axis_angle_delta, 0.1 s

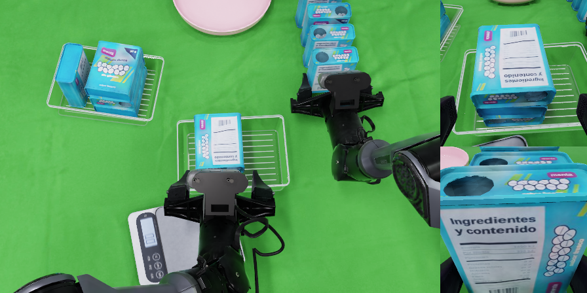R 514 -216 42, 93 -1 -36, -1 -100 2, 81. L 307 5 116, 85 -7 -52, -9 -100 -1, 99. Camera 12 29 948, 38 -3 -92, -8 -100 0

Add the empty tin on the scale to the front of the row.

right position: 0.5 -0.4 0.6; rotation: 0.00 -0.91 -0.40 1.8; gripper: 7.4
left position: 0.1 -0.1 -0.5; rotation: -0.04 -0.44 0.90 3.3; gripper: 10.0
